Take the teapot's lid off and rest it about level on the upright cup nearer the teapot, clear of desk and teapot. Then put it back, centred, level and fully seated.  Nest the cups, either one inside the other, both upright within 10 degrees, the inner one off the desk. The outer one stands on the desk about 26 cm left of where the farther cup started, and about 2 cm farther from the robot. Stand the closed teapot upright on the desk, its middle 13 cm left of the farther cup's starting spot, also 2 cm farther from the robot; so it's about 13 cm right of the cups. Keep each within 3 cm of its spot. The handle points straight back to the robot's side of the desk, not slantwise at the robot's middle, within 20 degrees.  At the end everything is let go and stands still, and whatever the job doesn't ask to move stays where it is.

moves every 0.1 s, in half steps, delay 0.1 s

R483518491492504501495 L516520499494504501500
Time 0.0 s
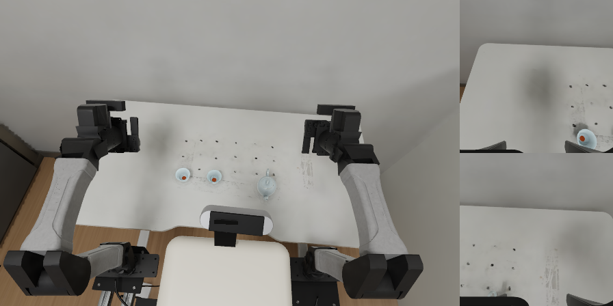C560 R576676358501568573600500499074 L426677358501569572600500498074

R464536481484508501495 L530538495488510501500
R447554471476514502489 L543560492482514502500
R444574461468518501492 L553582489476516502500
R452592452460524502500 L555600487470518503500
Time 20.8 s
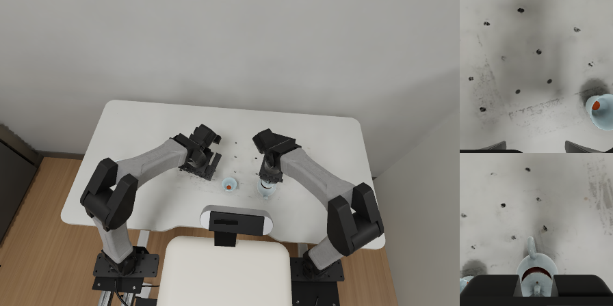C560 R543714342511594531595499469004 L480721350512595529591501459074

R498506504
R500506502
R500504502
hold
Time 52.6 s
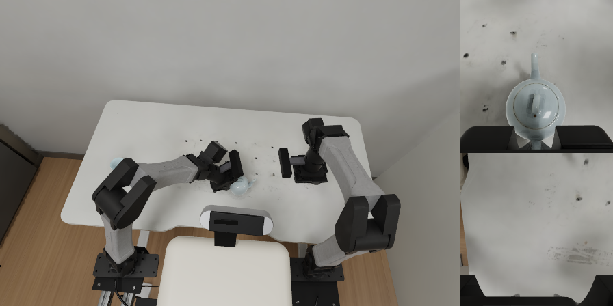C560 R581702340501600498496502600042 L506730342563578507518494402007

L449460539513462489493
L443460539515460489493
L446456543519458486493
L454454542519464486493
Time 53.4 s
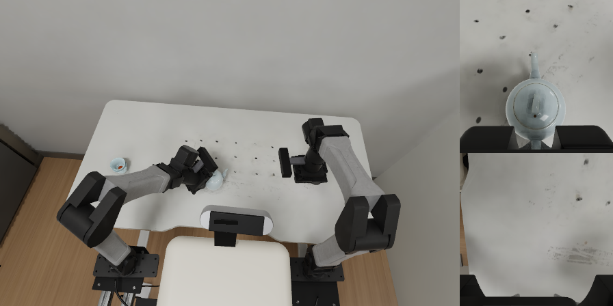C560 R581702340501600498496502600042 L482730343553579530554495416007

L440458545519460490493
L445460541519464490493
L440462543519460490493
L436464544519460490493
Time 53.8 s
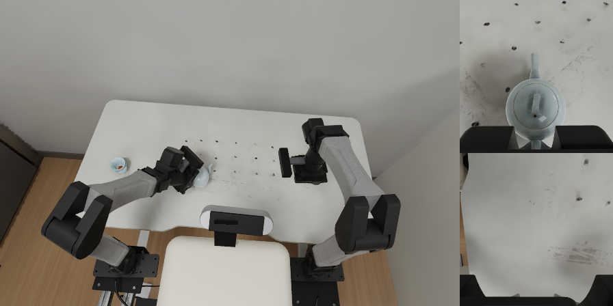C560 R581702340501600498496502600042 L471729344546580540569497428007

L443464541519464492493
L435464542519462492493
L433462542520460494493
L437464540520464494493
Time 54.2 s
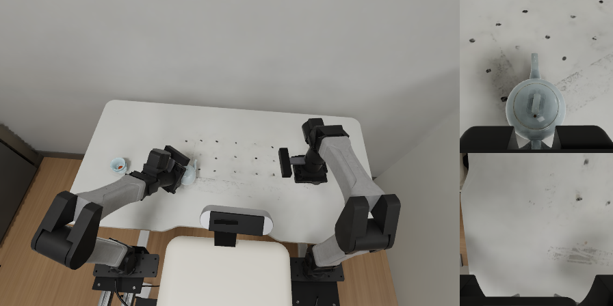C560 R581702340501600498496502600042 L459729345537579549582497442007

L431466540520462494493
L427468539518460496493
L435470536518464496493
L431468538518464496493
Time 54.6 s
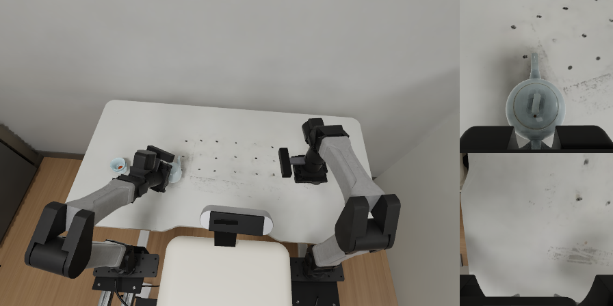C560 R581702340501600498496502600042 L447729346526579556592498460007

L433468536518466496493
L435470534518468498493
L451470532518476498493
L465480531518476498493
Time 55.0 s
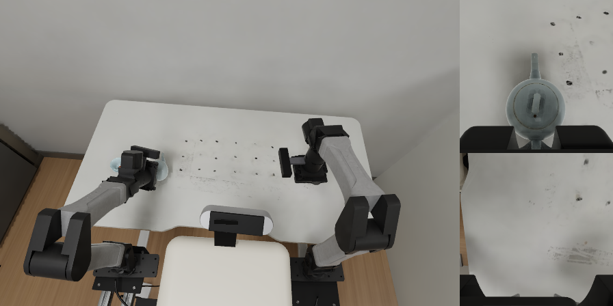C560 R581702340501600498496502600042 L436728347515579560597499477007

L473488533518476498493
L477492534518476500493
L477490536518478500493
L481486540518482500493
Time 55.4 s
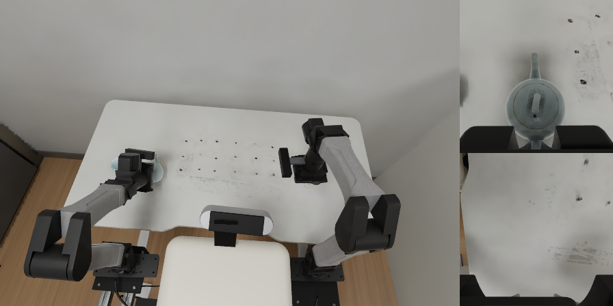C560 R581702340501600498496502600042 L433730346509579561599499486007

L485486539518486500493
L489492537518490500493
L491496533516492501493
L493500529514492501493
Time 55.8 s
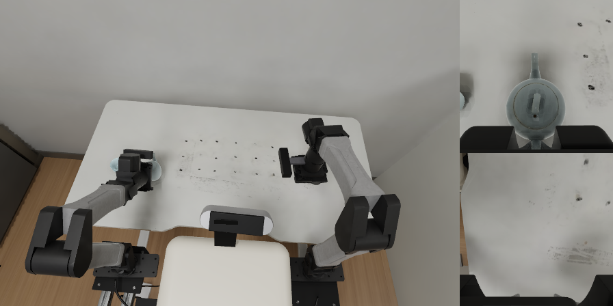C560 R581702340501600498496502600042 L432731348506577563600500491007

L494500525512492501493
L494498521510494499493
L493498517508496501493
L493496515506496501493
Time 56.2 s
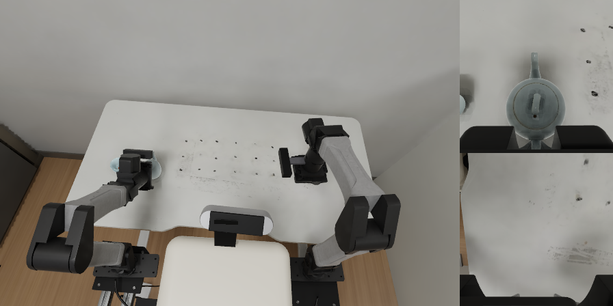C560 R581702340501600498496502600042 L432732350505575565600500493007

L495496512506496501493
L493496513506496501493
L493496513506496501493
L495496510
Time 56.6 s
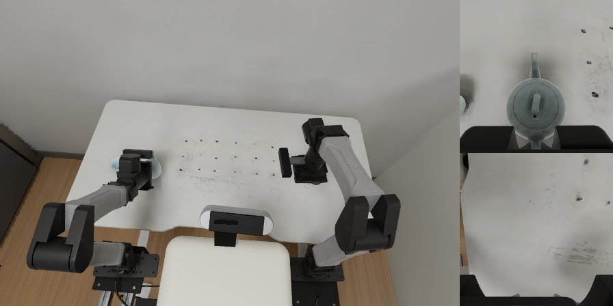C560 R581702340501600498496502600042 L432732350504575566600500493007

L497496508
L499496506
L499496506
L501496506
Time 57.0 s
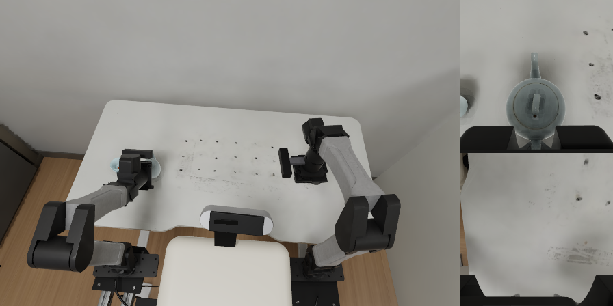C560 R581702340501600498496502600042 L431732350503574567600501494007

L500496504
L500496504
L500496504
L500496504
L500496504
L500496504
L500496504
L500496504
L500496504
L500496504
L500496504
L500496504
L502496504
L502496504
L502496504502500498528
L502496502502500498528
L500498502500500500524
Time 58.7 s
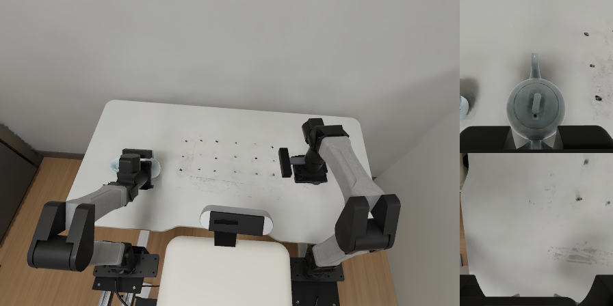C560 R581702340501600498496502600042 L431732351503573568600501495021

L499504494
L499506488494500501500
L499508488494500501500
L499506488494500501500
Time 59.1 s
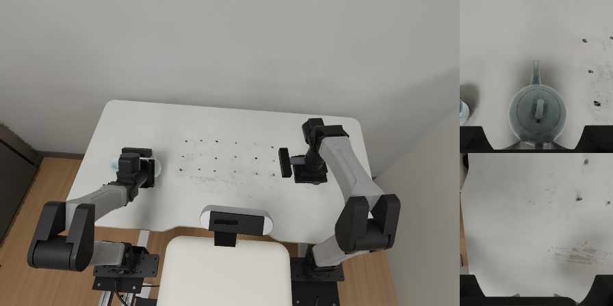C560 R581702340501600498496502600042 L431731353503572570600501495035

L499506488494500501500
L500486474
L499466462
L497436442
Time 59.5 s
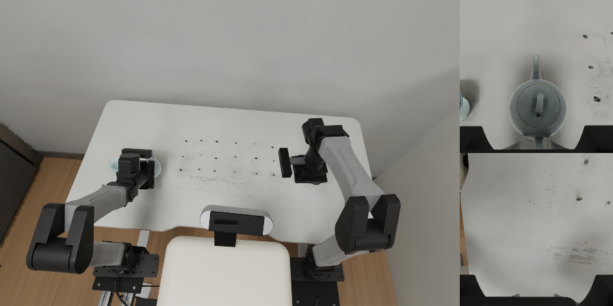C560 R581702340501600498496502600042 L431731351503573568600501495035

L497424420
L496438414490500501500
L497456416484500501500
L497492438480500502500
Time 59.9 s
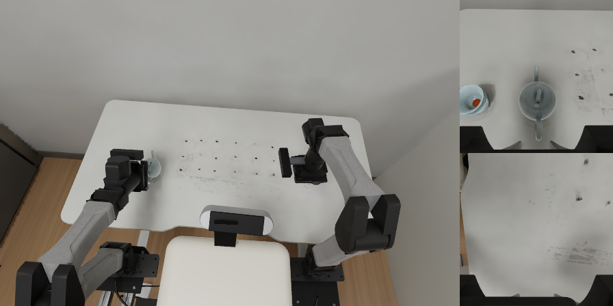C560 R581702340501600498496502600042 L430713343504567574600500495035

L496516454478500502500
L497526470482500502500
L500520482488500501500
L501514492492502501500
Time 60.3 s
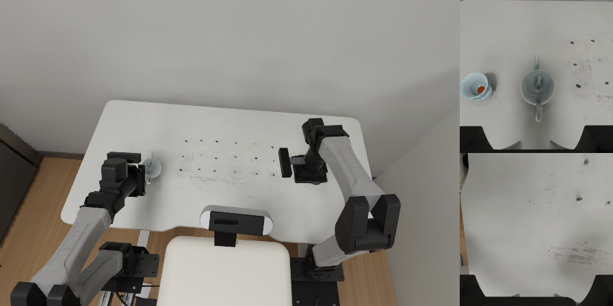C560 R581702340501600498496502600042 L430712337503572570600500495035

L502510496
L500508496
L502504498
hold
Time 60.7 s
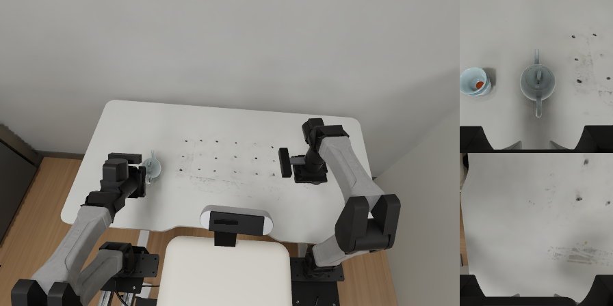C560 R581702340501600498496502600042 L430714336503574567600500495035

hold
hold
hold
hold
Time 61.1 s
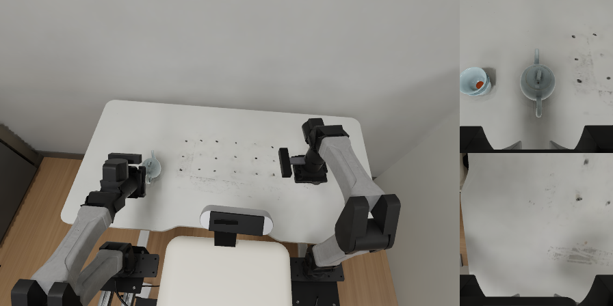C560 R581702340501600498496502600042 L430714336503574567600500495035

hold
hold
hold
hold
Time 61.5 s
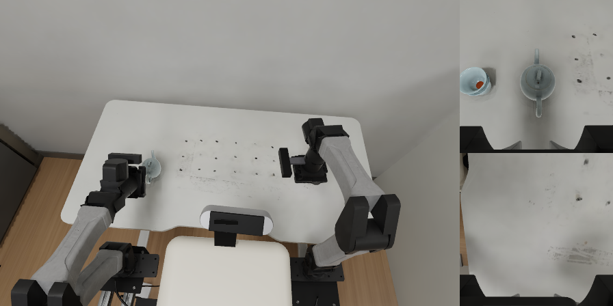C560 R581702340501600498496502600042 L430714336503574567600500495035

hold
hold
hold
hold
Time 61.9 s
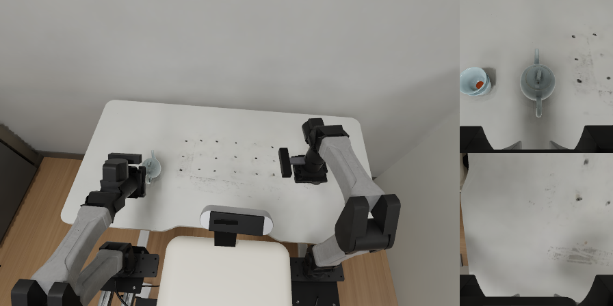C560 R581702340501600498496502600042 L430714336503574567600500495035

done
